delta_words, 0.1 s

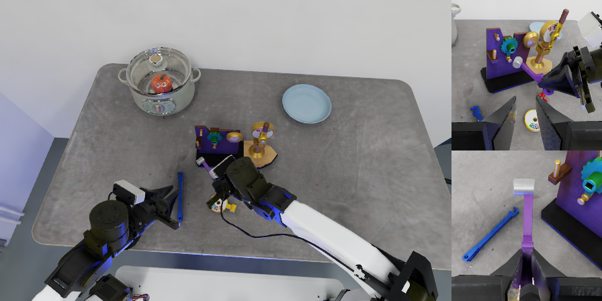R -17 673 249, -54 71 45, 71 10 69, 9. L -121 591 188, 54 45 71, 84 -23 -50, 20. Camera 820, 1 89 46, 100 -1 0

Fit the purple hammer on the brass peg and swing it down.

R right 13 up 22 away 1 tipaway 5 ccw 5 tipleft 5 close 9 L right 28 up 11 away 13 tipnear 1 ccw 3 tipright 7 close 1
